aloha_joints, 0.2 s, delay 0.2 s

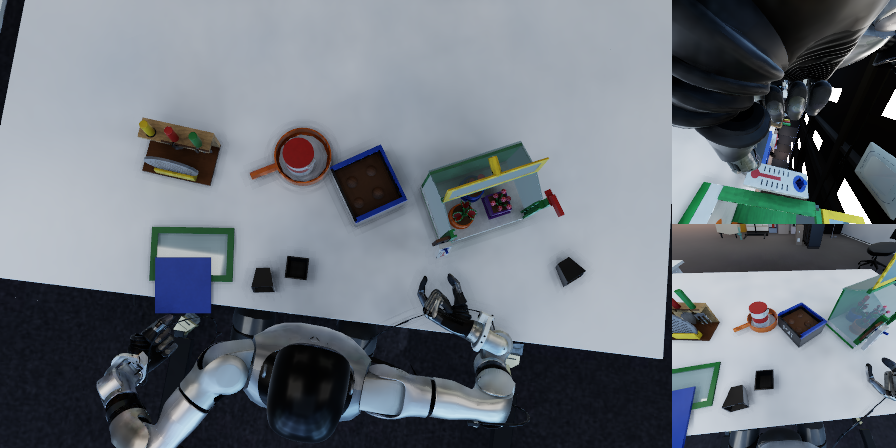R joints -11 -85 81 10 -85 80 -80, 219 -207 62, 95 29 7, 29 -96 3, 39, tips -14 -71 135, -14 -123 132, 0 -81 80, 14 -82 76, 29 -85 72. L joints 80 44 31 -9 -86 42 -28, 42 296 5, 87 -49 -1, 6 13 -99, 41, tips -9 65 136, -11 119 133, -1 80 80, 14 84 74, 31 84 74. Camera 85 -33 1461, 14 3 -99, 20 -98 0
[1.395, 0.768, 0.545, -0.153, -1.492, 0.735, -0.484, 0.47, -0.009, 0.065, 0.136, -0.011, 0.119, 0.133, -0.001, 0.080, 0.080, 0.014, 0.084, 0.074, 0.031, 0.084, 0.074, -0.190, -1.490, 1.414, 0.169, -1.484, 1.393, -1.390, 0.42, -0.014, -0.071, 0.135, -0.014, -0.123, 0.132, 0.000, -0.081, 0.080, 0.014, -0.082, 0.076, 0.029, -0.085, 0.072]

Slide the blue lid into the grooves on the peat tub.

[1.382, 0.778, 0.526, -0.103, -1.533, 0.777, -0.506, 0.44, -0.009, 0.064, 0.136, -0.011, 0.119, 0.133, -0.001, 0.080, 0.080, 0.014, 0.084, 0.074, 0.031, 0.084, 0.074, -0.190, -1.490, 1.414, 0.169, -1.484, 1.393, -1.390, 0.44, -0.013, -0.072, 0.135, -0.014, -0.122, 0.132, 0.000, -0.081, 0.080, 0.014, -0.082, 0.076, 0.029, -0.085, 0.072]
